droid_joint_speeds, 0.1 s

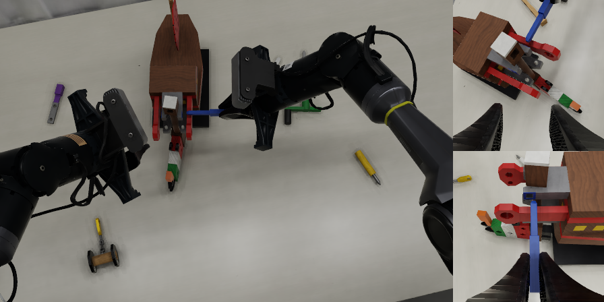R joints 17 116 -89 49 58 -89, 400 -29 170, 9 69 -71, 99 -13 1, 7. L joints -16 89 -64 -30 39 77, 360 119 210, 44 -45 -77, -89 -34 -31, 37. Camera 76 18 904, 33 -4 -94, -13 -99 0

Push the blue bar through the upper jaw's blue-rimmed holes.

[0.02, 0.01, -0.01, 0.00, -0.02, 0.02, 1.00, 0.00, 0.00, 0.00, 0.00, 0.00, 0.00, 0.62]
